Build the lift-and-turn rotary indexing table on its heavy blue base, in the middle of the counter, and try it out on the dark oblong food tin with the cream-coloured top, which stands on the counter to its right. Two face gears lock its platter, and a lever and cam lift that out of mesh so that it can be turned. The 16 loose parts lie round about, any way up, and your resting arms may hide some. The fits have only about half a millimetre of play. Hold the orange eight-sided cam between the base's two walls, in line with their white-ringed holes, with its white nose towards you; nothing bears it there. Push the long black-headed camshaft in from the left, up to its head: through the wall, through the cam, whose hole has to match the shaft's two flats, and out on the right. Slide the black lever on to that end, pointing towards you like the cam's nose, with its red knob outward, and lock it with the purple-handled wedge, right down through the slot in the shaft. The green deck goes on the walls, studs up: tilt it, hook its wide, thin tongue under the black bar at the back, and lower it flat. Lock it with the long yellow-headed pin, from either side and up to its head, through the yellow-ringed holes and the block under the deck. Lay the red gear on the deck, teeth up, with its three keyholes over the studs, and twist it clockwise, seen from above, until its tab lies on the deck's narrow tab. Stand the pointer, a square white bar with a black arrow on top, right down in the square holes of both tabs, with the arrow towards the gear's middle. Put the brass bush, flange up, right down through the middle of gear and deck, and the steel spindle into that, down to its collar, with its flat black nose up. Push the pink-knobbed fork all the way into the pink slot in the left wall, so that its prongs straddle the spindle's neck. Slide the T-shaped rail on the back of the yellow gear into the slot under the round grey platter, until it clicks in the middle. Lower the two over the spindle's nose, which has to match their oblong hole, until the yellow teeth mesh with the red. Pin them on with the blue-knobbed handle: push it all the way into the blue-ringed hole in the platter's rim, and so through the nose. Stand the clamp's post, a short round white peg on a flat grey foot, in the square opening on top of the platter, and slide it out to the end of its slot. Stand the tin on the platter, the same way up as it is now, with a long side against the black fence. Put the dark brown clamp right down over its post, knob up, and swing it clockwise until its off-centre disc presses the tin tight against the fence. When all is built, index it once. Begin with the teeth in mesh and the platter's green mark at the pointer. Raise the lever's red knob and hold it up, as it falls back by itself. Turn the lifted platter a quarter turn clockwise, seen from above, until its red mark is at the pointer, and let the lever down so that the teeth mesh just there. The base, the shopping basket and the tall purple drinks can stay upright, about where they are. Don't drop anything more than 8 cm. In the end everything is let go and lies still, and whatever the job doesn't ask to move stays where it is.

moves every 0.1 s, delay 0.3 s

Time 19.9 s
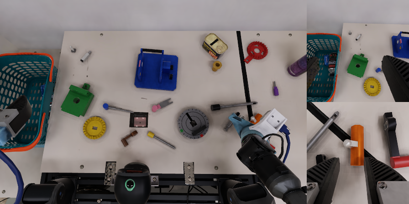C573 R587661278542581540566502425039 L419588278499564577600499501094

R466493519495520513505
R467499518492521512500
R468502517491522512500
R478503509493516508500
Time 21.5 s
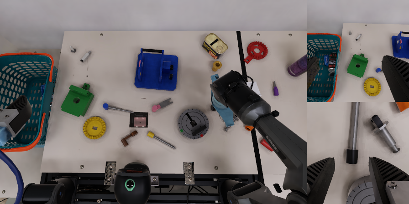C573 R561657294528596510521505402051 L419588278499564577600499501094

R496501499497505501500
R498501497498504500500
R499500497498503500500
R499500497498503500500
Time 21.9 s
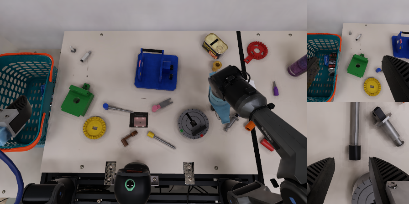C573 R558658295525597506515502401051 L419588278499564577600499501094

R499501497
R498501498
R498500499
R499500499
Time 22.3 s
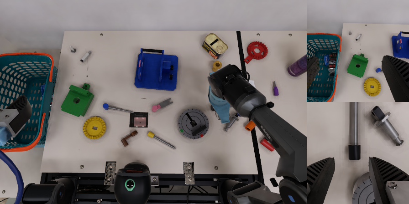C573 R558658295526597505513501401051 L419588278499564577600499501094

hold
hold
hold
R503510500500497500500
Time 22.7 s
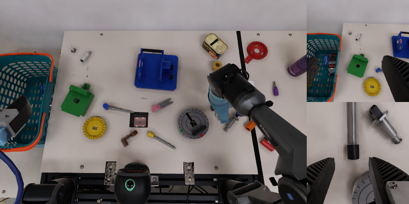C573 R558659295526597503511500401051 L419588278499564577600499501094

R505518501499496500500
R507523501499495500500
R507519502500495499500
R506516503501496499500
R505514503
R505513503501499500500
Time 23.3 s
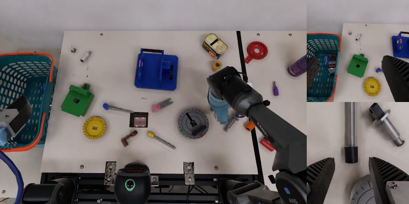C573 R559663294525597502513499401051 L419588278499564577600499501094

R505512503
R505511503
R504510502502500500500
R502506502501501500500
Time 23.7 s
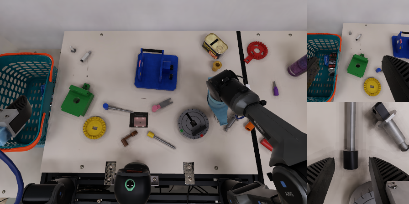C573 R560667294526597503514499401052 L419588278499564577600499501094

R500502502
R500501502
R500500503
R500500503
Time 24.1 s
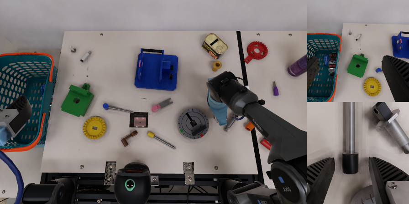C573 R560669294525597502513499401052 L419588278499564577600499501094

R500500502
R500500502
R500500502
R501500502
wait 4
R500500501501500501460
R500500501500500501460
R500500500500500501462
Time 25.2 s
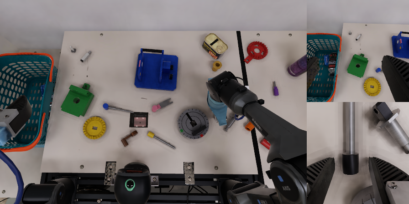C573 R561669295526597502513499401052 L419588278499564577600499501094

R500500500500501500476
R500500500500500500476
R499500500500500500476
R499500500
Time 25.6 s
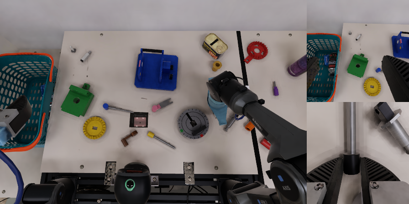C573 R561669295525597503513500401024 L419588278499564577600499501094

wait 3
R503491506501498501490
R507482512501496501490
R517485522500495500490
R524490525499496499490
R525496522498497498490
R522499517498497498490
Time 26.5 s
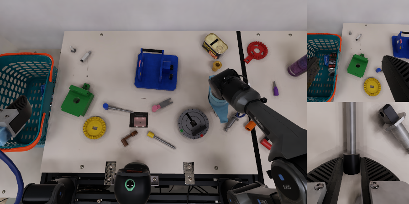C573 R562668298524597504514501401024 L419588278499564577600499501094

R518498513498497499490
R516497511498497499490
R514497510499497499490
R511497508
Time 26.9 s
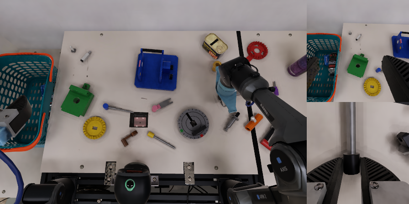C573 R568667306524597505517501402024 L419588278499564577600499501094

R510497506
R509497506499498499490
R508497505
R508497505
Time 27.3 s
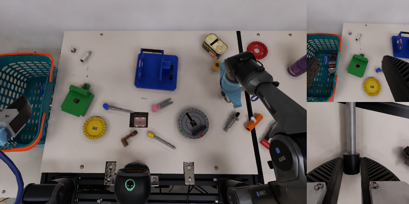C573 R572667309524597505520500402024 L419588278499564577600499501094

R507497504
R506496502
R504496500
R503496499
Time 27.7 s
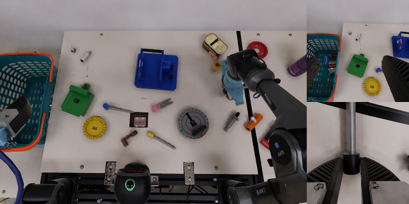C573 R574667312525597505521500402024 L419588278499564577600499501094

R502497499
R502497499
R502497499
R501498499
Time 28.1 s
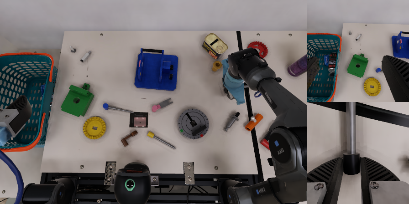C573 R575667312525597505521499402024 L419588278499564577600499501094

R501498500
hold
hold
hold
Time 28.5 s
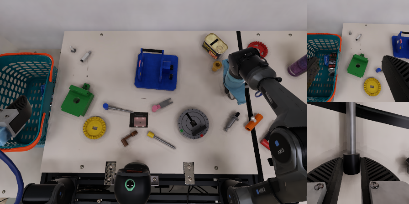C573 R575667312525597504521498402024 L419588278499564577600499501094

hold
R501502500
R502505500501500499490
R503507500
R503509500
R502510500
R502511501
R501512500
R500509500
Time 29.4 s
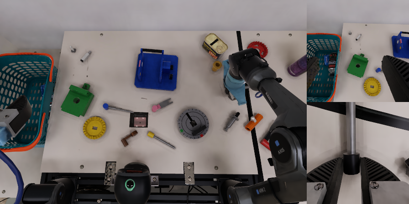C573 R576667311525597504522498402024 L419588278499564577600499501094

R499506500
R499504501
R499504501
R499504501
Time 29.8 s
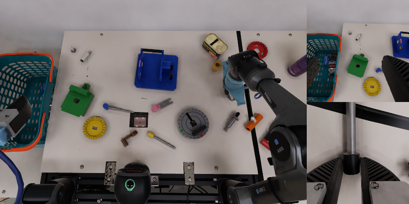C573 R576669312525597504521499402024 L419588278499564577600499501094

R499504502
R499504502
R499504501
R499503501
R499502500
R499502499
R499502499
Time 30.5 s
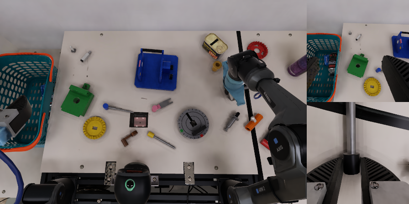C573 R576669312526596504521499402024 L419588278499564577600499501094

R499502499
R499502499
hold
hold
R500500500
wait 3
R500500500500500500514
R500500500500500500507
R500500500500500500506
hold
hold
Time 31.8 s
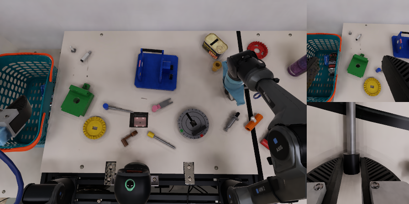C573 R576670312526596505521499402029 L419588278499564577600500501094

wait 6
R496487500
R492474499501500502500
R496469498502500505500
R501470497502500509500
R507482497504499513491
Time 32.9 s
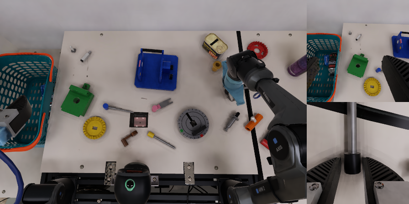C573 R576669312526596505521499402032 L419588278499564577600500501094

R512491496505498517491
R515495497508498518489
R516497500511497518493
R516496502514498516500
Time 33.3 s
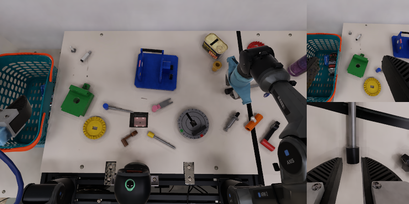C573 R575662312519598507521503402028 L419588278499564577600500501094

R517494503517498515500
R518493503518499511500
R517492504518499508500
R515493505516500505500
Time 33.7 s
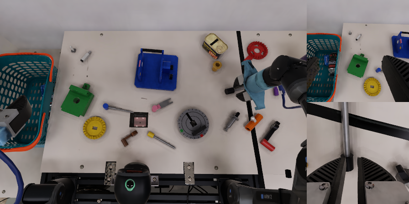C573 R582663309496599517521517404017 L419588278499564577600500501094

R513493505514500502500
R511493504512501500500
R511493504510501499500
R511493504510501499500
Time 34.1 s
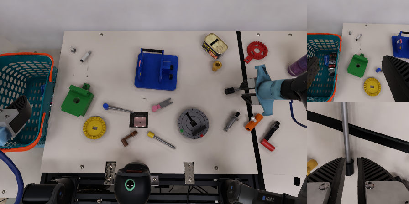C573 R586663309487594531518533407017 L419588278499564577600500501094

R512493503510501499500
R511494503508501499500
R508494503506501499500
R505494504504501499500
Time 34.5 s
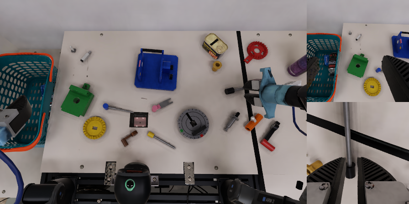C573 R589663309486590541517543412017 L419588278499564577600500501094

R503495503503501499500
R503495503
R503495503
R503496502
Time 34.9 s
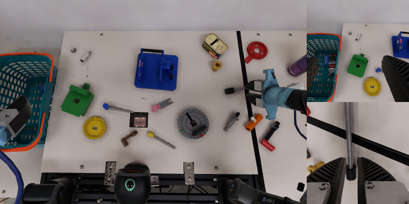C573 R591663309486588545517547413017 L419588278499564577600500501094

R502497501
R501498501
R501500500
hold
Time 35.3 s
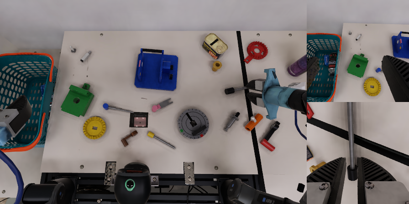C573 R591662310487587547517548414017 L419588278499564577600500501094

hold
hold
hold
R498510505
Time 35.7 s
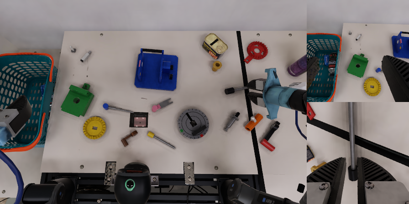C573 R591661310487587547517549414017 L419588278499564577600500501094

R496518508500499501500
R495523510
R493521508500498501500
R494517509
R496513509
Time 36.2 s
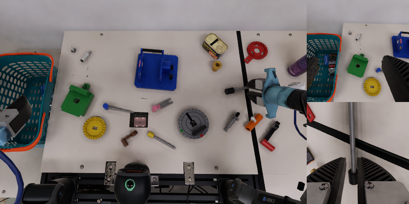C573 R592664311488587548516550415017 L419588278499564577600500501094

R497511509
R497509509501499500500
R498507510
R499505510
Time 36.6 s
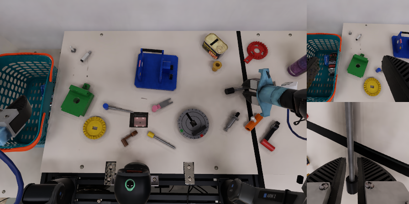C573 R591669314487587548516550415017 L419588278499564577600500501094

R499502504
R499499501
hold
hold
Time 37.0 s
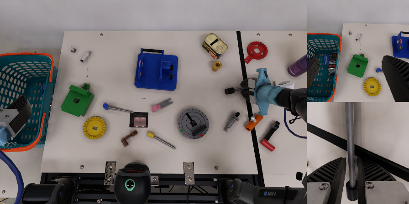C573 R591671316487586549516551415017 L419588278499564577600500501094

R498500500
hold
hold
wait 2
R499500500500500500483
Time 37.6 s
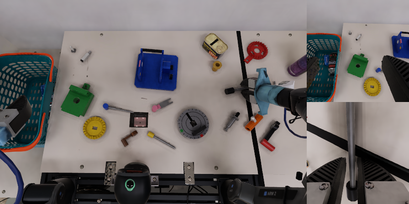C573 R591671316487586549517551415017 L419588278499564577600500501094

R499500500500500500483
R500500500500500500491
R500500500500500500491
R500500500500500500491
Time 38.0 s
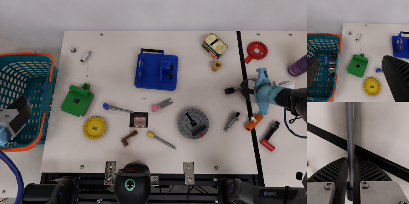C573 R591671316487586549517551415009 L419588278499564577600500501094

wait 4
R497493500500497499491 L512502509501504497483
R494487501500494498491 L525504518501508494483
R493482502500493497491 L532506524501510492490
R492481503501490495491 L538505526501509490483
R492483503502488493491 L542503525502509489484
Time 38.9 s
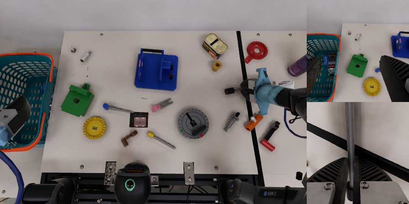C573 R590671316487586548518550415009 L421588279501563577600499499082

R492486502503486492491 L544500523503509489491
R495489502502490494491 L528500517502505493500
R496490503502490494491 L528501518501503493490
R495490503503489493491 L532502521501503492490
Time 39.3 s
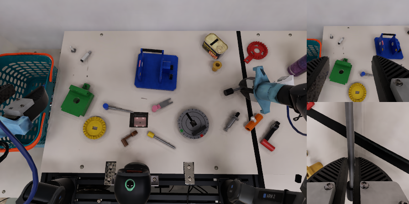C573 R588667315486587546531548418009 L433590286517562577599489487062

R494489503503487492491 L538503525501503491494
R496490503503490494491 L529503519501502493500
R495491503503490494491 L529502519501501493500
R495491503503490493491 L533502520501501493500
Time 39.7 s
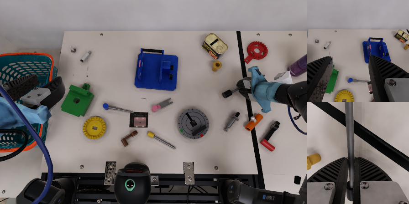C573 R585665315485588545543547423009 L443590291526559576597481482053

R493490503503488492491 L539502524501501491500
R496491503503491494491 L530501519501500493500
R496491503503490493491 L530500519502500492500
R495490503503489493491 L534500520502500491500
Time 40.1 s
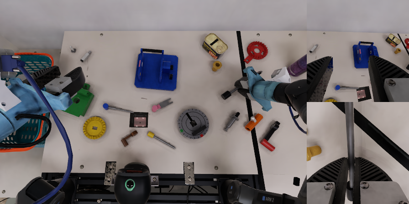C573 R583664316485588545554545429009 L453592297532557576595474480052

R492490502503487492491 L540498523502500490500
R495491503503490494491 L531499518501500492500
R495490503503490493491 L532498517502500492500
R494490503503488493491 L535496518502501490500
